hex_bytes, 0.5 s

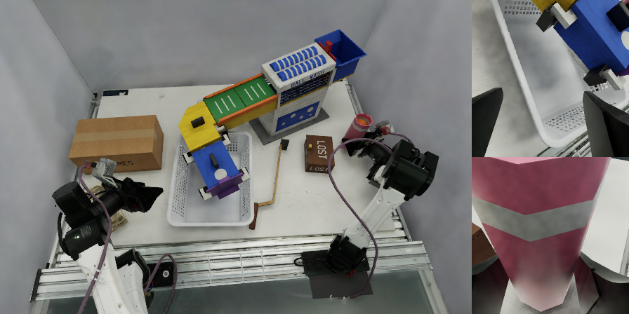R 429 870 601, -48 3 88, 88 3 48, 61. L -255 718 327, 55 26 80, 79 -48 -39, 83. Camera 932, -1 86 51, 100 1 0

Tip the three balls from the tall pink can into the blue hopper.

DE89058476DA703636C09800800800800800800000
